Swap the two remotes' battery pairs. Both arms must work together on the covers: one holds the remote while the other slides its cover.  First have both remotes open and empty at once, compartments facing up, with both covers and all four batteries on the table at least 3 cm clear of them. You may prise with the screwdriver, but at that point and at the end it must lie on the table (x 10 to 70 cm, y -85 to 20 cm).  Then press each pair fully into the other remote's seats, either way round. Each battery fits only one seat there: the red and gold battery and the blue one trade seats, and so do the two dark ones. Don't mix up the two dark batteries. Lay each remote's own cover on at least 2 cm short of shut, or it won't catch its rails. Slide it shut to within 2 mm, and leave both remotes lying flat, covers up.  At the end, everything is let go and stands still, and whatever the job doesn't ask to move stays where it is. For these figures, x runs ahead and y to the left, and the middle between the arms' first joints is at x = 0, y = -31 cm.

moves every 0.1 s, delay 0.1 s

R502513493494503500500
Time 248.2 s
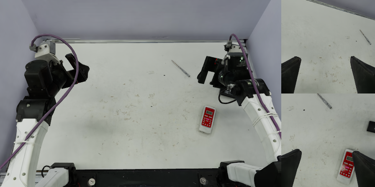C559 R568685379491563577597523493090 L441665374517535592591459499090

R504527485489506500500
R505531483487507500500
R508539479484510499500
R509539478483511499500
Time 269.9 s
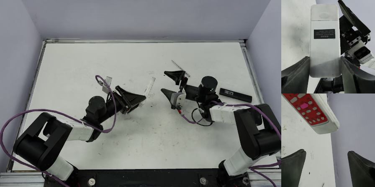C559 R523699383407509535512416553074 L502700361579508561525405481054

R524511504470515505495 L511526480513501528490
R525510503471515505495 L511527480513502528490
R524508503472516506494 L510526482514502527490
R524505504473516507500 L510525483514502527490
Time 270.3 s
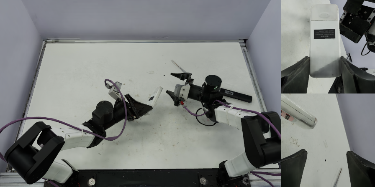C559 R528702383411516543522431569069 L506704354578517560543415468054

R523503505474516507500 L509523484514503527490
R523501506475517507500 L510518485515503526490
R523497508476517508500 L511513487517504525490
R522494508477517508500 L512509489518504523490
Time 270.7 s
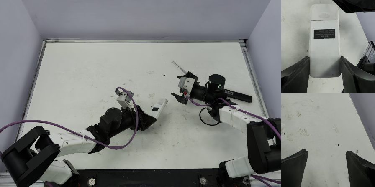C559 R535706383418525552536452580067 L509711345576529558559433455054

R522493508478518509500 L514505490519505522490
R522494507478518509500 L513504491519505522490
R522494507479519509500 L514503491519506522490
R523494507480519509500 L514503491519506521490
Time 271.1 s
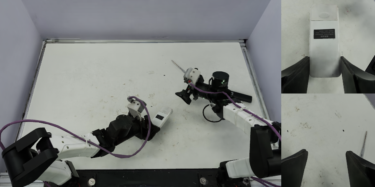C559 R541707384426534558552474582067 L513715339574537556567455441054

R523493508480520510500 L513505491518506521490
R522492507481520510500 L513508491518506522490
R522491508482520510500 L513514491518506523490
R522491508482520510500 L513518491518506523490
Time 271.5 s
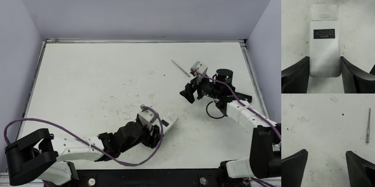C559 R548709384436544563569498572067 L518717333572541556567482428054

R521491508484519509500 L508522496513503517490
R518491508487517508500 L505522502509501511490
R514492507489514507500 L503519507506498505490
R511492507492511505500 L505513506504498501490
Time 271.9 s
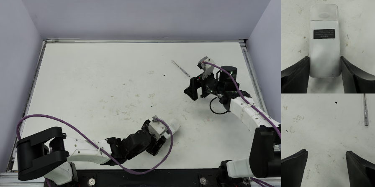C559 R554709384443551565580514559067 L518725330568547556564499423054

R510491508494509505500 L504511504503498500490
R510491509496509504500 L503511503
R510492510496508504500 L501513502
R510492511496508504500 L501515501
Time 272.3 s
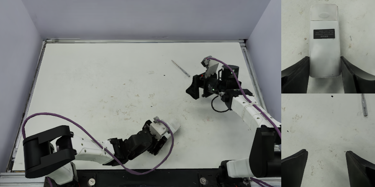C559 R556710384447555565584521551067 L519726331568545558565500424054

R509491511497508504500 L500516500
R509492511497508504500 L501515500
R507494510498506503500 L501512500
R505492511500504502500 L501509501
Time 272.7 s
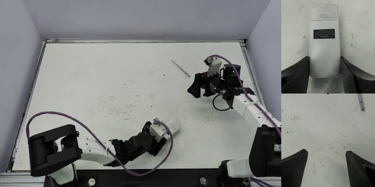C559 R558709384450557565586525545067 L519729331568546558565500424054

R503492512502503502500 L501506501
R503492512502502501500 L501506500
R502491512503501501500 L500507500
R502491512503501501500 L500507500
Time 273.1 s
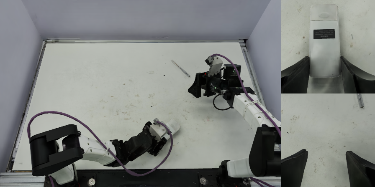C559 R558710384451558565587527542067 L520729332568545558565500424054

R502492510503501501500 L499507500
R501494507 L499504500
R500496505
R500496504
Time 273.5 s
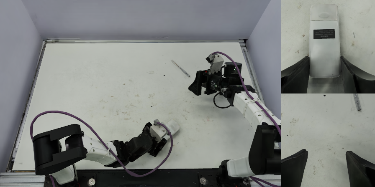C559 R559708386451557566587527541067 L519731332567546559566501425054

R500497503
R500498502
R499499500
hold
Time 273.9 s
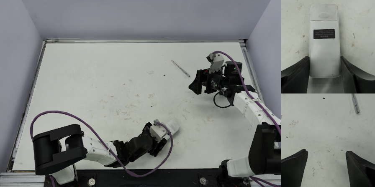C559 R559708387451556567587526542067 L519731332567545559566501425054

hold
hold
R506501499495505503500 L499505499499501501490
R512503499489511505500 L499508499499501502490
R518504500485517507500 L498512499499501503490
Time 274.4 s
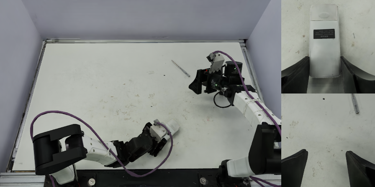C559 R560707387452556568588528539067 L519732332567546559566501425054

R521508498481520507500 L497514499498501504490
R522512495479522507500 L498509499499500503490
R523513493478524507500 L499505499
R523513492478525507500 L500502500
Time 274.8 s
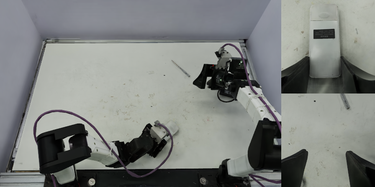C559 R566707389460562568590539517067 L519735331565548558566503425054

R524513492479525507500
R524513492479526507500 L491514496497501506490
R524513492480526507500 L483526493495501511490
R517511492484519505500 L483526493495501511490
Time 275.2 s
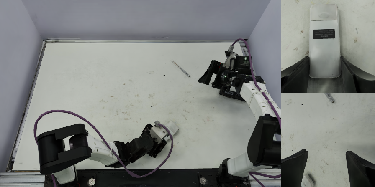C559 R572708390469569565589546493067 L518735331565549558565503424054

R517511492484519505500 L476534489493502515490
R518510492483520505500 L467544486491502521490
R522511492482524505500 L467544486491502520490
R524512491481526505500 L467544486492502520490
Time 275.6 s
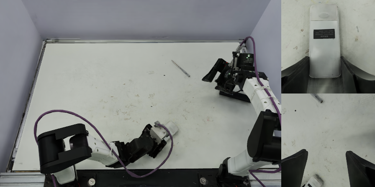C559 R577709390477576561581549469067 L518735331565549558565503424054

R524512490481527505500 L467543486492502520490
R524512490481527505500 L467543486492502520490
R524512490481527505500 L467544486492502520490
R525512489481528504500 L467543486492502520490
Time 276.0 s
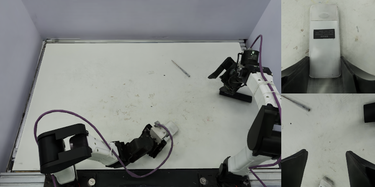C559 R584710391486582555568548445067 L518735331565549558565503424054

R525512488482528504500 L468542487492502520490
R524512487482529503500 L468542487492502520490
R525512487482529503500 L468542487492502520490
R525512487482529502500 L468542487492502520490
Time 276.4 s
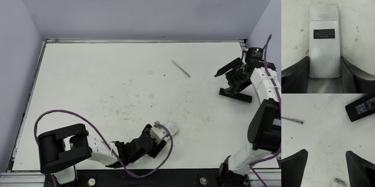C559 R590711392494588548552544426067 L518735331565549558565503424054

R525512487482529501500 L468542487492502520490
R525512485482529501500 L468542487492502520490
R525512485483530500500 L468542487492502520490
R526511484483530500500 L468542487492502520490
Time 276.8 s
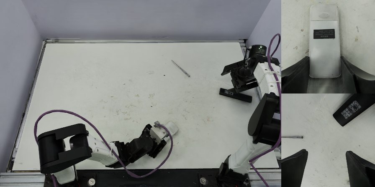C559 R598713393503593537526535410067 L518735331565549558565503424054

R526511484482530500500 L468542487492502520490
R526511484482530500500 L468542487492502520490
R525512483482530499500 L468542487492502520490
R524512480481530499500 L468542487492502520490
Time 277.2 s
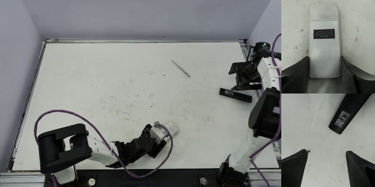C559 R604714394509596528503528404067 L518735331565549558565503424054

R524513479481530499500 L468542487492502520490
R525514479481530499500 L468542487492502520490
R519522477483523499500 L468542487492502520490
R512528476485516499500 L468542487492502520490
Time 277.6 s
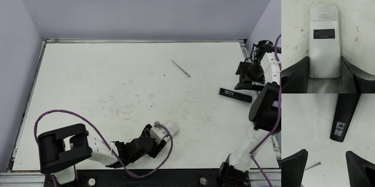C559 R612717395513598514474517405067 L518735331565549558566503424054

R506529477487510499500 L468542487492502520490
R502523478489506499500 L468542487492502520490
R502524479490504498500 L468542487492502520490
R502524480490502498500 L468542487492502520490
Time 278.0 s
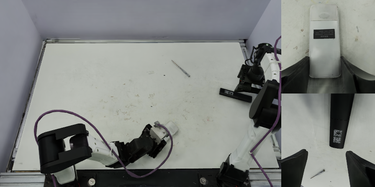C559 R613721394513599510467514407067 L518735331565549558566503424054

R502524481491502498500 L468542487492502520490
R502522482491501498500 L468542487492502520490
R502523481491501498500 L468542487492502520490
R502523481491501498500 L468542487492502520490
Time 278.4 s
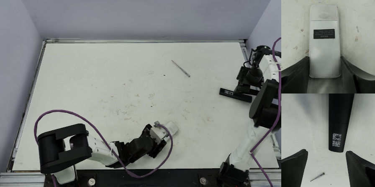C559 R613724394514599510467514407067 L518735331565549558566503424054

R502523480491501498500 L468542487492502520490
R502520480491501498500 L468542487492502520490
R502517480491501498500 L468542487492502520490
R502514480490501498500 L468542487492502520490
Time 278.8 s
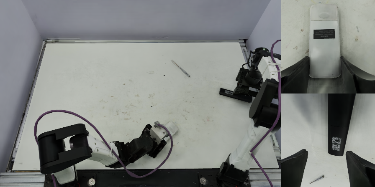C559 R613726394514599510467514407067 L518735331565549558566503424054

R502514479490501498500 L468542487492502520490
R502514479490501498500 L468542487492502520490
R502513479490501498500 L468542487492502520490
R501511481491501499500 L468542487492502520490
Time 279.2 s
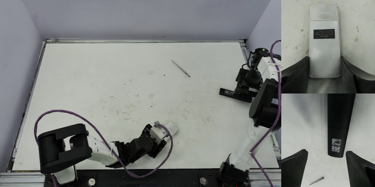C559 R613727393515599509467513407067 L518735331565549558566503424054

R500508485493501499500 L468542487492502520490
R499504489495501500500 L468542487492502520490
R499501494 L468542487492502520490
R499499498 L468542487492502520490
